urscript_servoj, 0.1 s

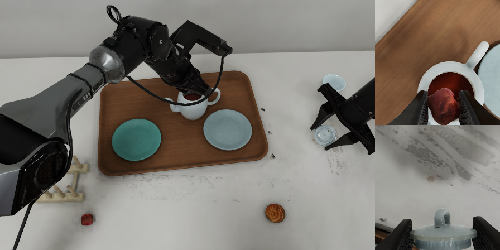R joints -11 121 -81 25 61 36, 391 -296 55, -1 38 -92, -86 -47 -18, 46. L joints -30 135 -121 -6 53 15, 495 -2 118, 34 -31 -89, -67 -74 -1, 24. Camera 11 -3 672, 56 1 -83, -1 -100 -2
servoj([-0.2002, 2.1149, -1.4208, 0.4371, 1.0566, 0.6207]) # right
rq_move(137) # right
servoj([-0.5226, 2.3556, -2.1079, -0.0965, 0.9183, 0.2584]) # left
rq_move(194) # left

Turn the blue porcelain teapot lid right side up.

rq_move(150) # right
servoj([-0.5289, 2.3737, -2.0955, -0.1096, 0.8755, 0.2647]) # left
rq_move(207) # left
